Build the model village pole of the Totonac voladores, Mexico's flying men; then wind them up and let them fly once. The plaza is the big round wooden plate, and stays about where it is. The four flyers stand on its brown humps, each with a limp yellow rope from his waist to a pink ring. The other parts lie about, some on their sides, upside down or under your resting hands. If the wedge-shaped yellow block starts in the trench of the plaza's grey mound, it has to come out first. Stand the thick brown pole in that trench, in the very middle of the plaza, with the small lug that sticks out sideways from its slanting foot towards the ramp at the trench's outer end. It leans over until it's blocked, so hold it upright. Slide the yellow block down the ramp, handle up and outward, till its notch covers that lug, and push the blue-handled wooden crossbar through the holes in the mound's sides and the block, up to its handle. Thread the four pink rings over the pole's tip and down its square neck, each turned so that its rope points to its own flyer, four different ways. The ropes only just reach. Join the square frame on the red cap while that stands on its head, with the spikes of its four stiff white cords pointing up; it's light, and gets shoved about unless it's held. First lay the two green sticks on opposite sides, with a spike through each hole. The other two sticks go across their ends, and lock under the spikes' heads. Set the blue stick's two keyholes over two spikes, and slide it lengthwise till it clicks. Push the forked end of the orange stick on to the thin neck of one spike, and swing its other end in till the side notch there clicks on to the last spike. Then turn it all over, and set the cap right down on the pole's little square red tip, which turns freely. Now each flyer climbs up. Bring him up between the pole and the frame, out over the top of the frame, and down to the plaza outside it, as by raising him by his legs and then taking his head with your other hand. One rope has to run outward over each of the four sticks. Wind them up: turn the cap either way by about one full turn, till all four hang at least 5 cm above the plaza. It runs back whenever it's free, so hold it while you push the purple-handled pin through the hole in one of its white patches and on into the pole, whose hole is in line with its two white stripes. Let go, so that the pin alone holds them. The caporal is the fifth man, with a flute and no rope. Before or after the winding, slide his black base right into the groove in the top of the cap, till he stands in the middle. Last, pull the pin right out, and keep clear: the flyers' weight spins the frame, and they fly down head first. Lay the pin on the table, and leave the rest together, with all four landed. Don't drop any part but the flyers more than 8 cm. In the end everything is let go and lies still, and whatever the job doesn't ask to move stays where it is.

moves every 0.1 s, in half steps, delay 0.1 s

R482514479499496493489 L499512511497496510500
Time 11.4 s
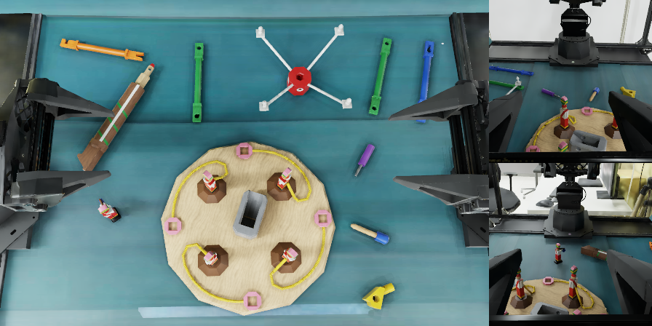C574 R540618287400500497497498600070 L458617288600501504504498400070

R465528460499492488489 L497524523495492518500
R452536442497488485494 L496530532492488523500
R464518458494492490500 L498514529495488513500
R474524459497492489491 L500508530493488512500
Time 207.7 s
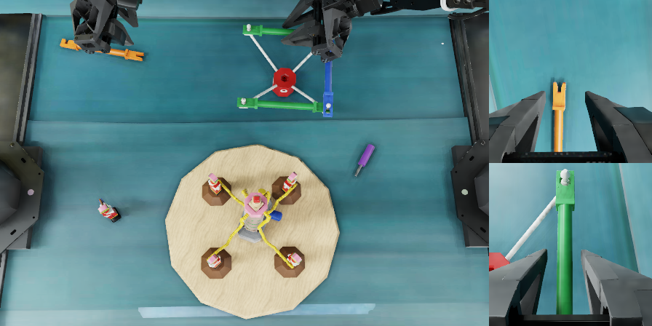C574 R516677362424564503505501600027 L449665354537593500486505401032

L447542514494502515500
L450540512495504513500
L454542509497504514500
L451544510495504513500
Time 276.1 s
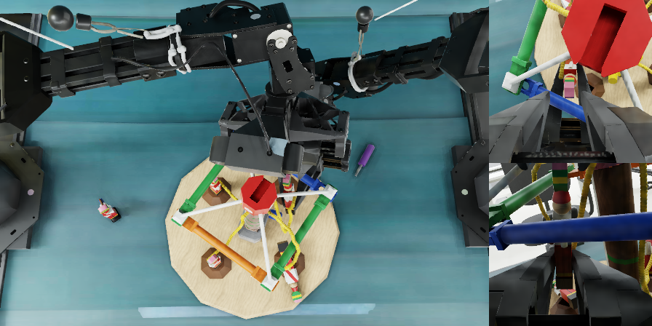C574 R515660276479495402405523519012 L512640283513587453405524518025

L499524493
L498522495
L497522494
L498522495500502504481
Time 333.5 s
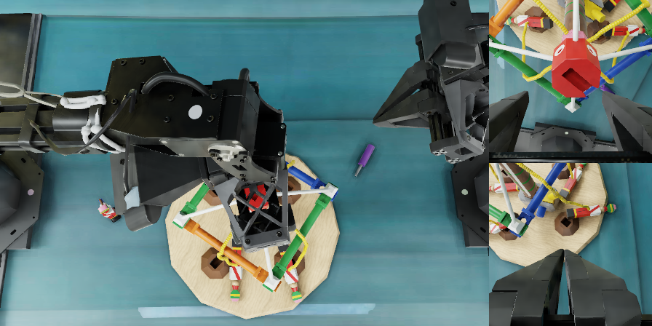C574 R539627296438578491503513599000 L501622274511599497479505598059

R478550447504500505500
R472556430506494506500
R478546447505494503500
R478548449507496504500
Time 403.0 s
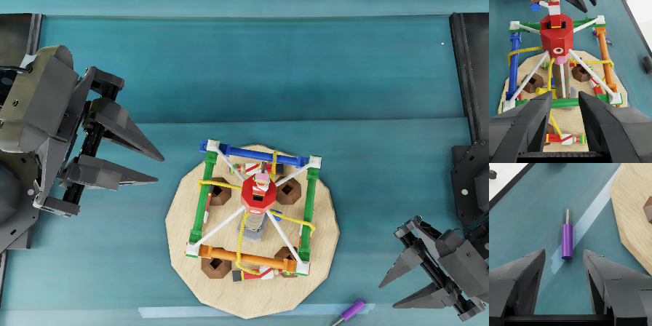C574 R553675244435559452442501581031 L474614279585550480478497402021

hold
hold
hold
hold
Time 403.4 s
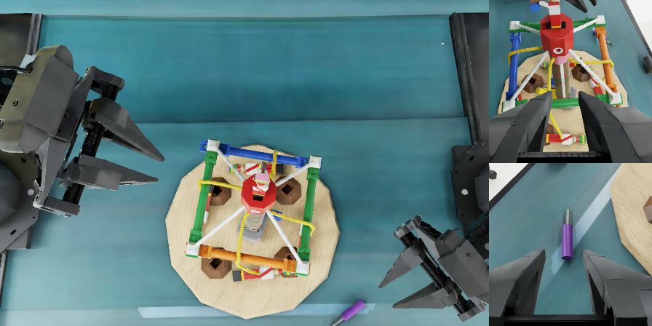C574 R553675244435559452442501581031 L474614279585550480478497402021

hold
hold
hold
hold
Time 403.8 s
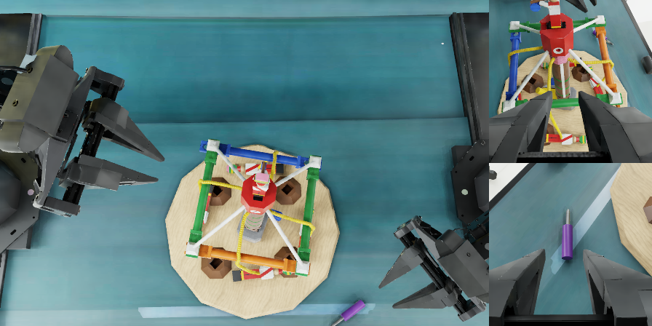C574 R553675244435559452442501581031 L474614279585550480478497402021

done
